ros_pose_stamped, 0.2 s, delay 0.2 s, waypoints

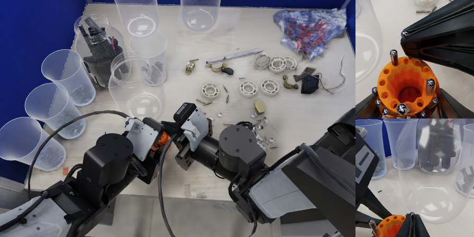R 263 51 89, 54 82 -19, 84 -55 -1, 3. L 244 77 42, 71 -40 -57, -49 -87 0, 53. Camera 51 4 564, 44 4 -90, 5 -100 -2
right_pose: {position: {x: 0.2633, y: 0.0512, z: 0.0889}, orientation: {x: -0.680, y: -0.364, z: -0.559, w: 0.305}}
right_gripper: {position: 0.0032}
left_pose: {position: {x: 0.2442, y: 0.0770, z: 0.0424}, orientation: {x: 0.857, y: -0.228, z: 0.448, w: 0.116}}
left_gripper: {position: 0.0531}

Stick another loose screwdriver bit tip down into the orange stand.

right_pose: {position: {x: 0.2640, y: 0.0520, z: 0.0788}, orientation: {x: -0.686, y: -0.364, z: -0.551, w: 0.305}}
right_gripper: {position: 0.0000}
left_pose: {position: {x: 0.2444, y: 0.0769, z: 0.0427}, orientation: {x: 0.859, y: -0.228, z: 0.446, w: 0.110}}
left_gripper: {position: 0.0425}
